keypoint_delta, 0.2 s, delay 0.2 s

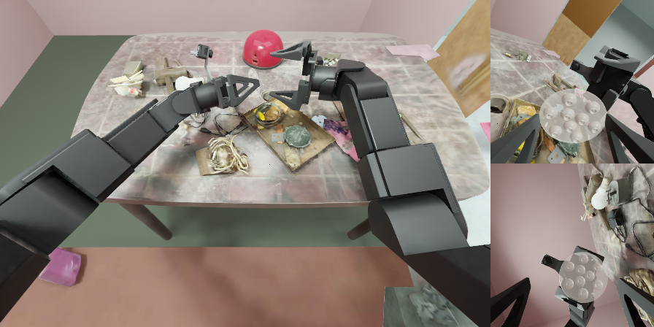R 71 353 445, -95 14 29, 6 96 -26, 92. L 10 367 431, 92 2 40, 32 -63 -71, 69. Base. Camera 532, 0 87 49, 100 0 0

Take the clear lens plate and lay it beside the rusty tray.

R498500500500500499500500499 L503501501498501503501496496 B500500500
